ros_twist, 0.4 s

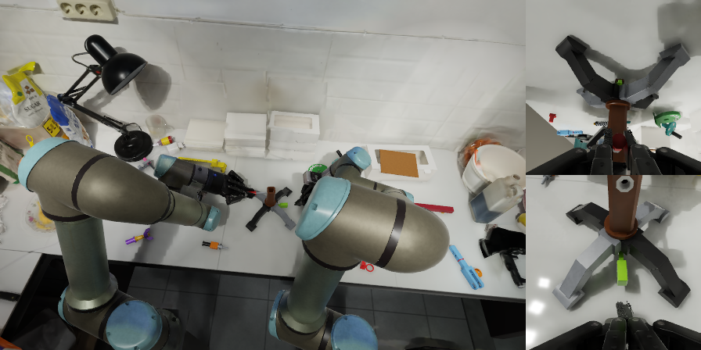R 468 -158 44, -5 50 -87, 100 10 0, 1. L 450 22 125, 6 -87 -50, 99 11 -7, 14. Camera -96 -38 1053, 56 2 -83, 6 -100 2

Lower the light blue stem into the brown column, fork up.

right_twist: {linear: {x: 0.000, y: 0.000, z: 0.000}, angular: {x: 0.00, y: 0.00, z: 0.00}}
right_gripper: {position: 0.000}
left_twist: {linear: {x: -0.001, y: 0.010, z: 0.000}, angular: {x: 0.00, y: 0.00, z: 0.00}}
left_gripper: {position: 0.000}
